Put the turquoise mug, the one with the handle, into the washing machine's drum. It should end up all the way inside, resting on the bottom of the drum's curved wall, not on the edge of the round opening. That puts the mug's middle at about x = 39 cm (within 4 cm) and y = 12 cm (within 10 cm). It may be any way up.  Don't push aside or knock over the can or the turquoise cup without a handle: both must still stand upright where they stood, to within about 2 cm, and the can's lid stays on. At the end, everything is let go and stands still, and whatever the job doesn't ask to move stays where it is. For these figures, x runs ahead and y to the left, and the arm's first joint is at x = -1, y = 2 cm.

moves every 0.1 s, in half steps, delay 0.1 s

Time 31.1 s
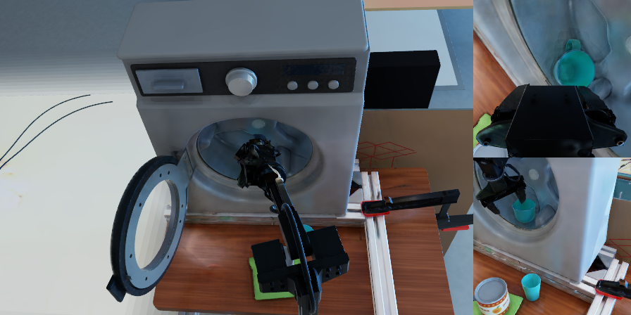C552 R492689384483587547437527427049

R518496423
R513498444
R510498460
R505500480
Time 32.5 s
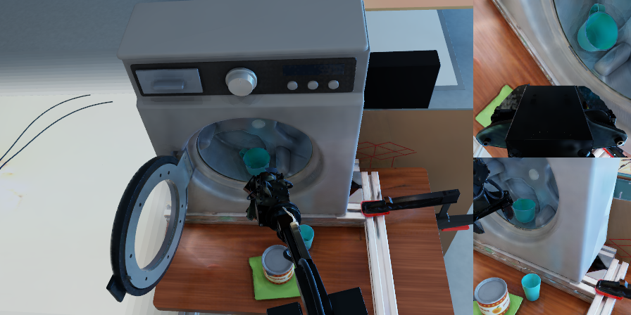C552 R495689371483586548437528427049

hold
hold
hold
hold
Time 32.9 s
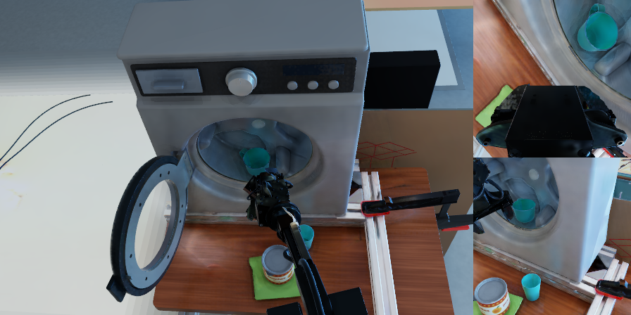C552 R495689371483586548437528427049

hold
hold
hold
hold
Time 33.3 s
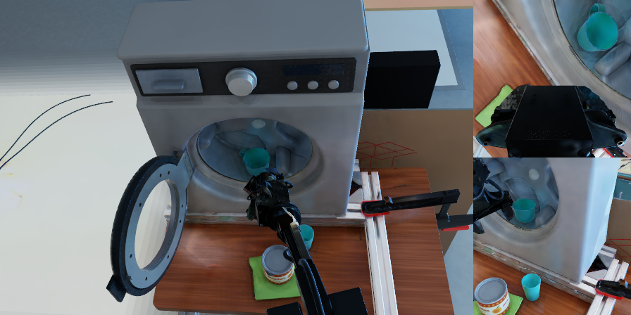C552 R495689371483586548437528427049

done
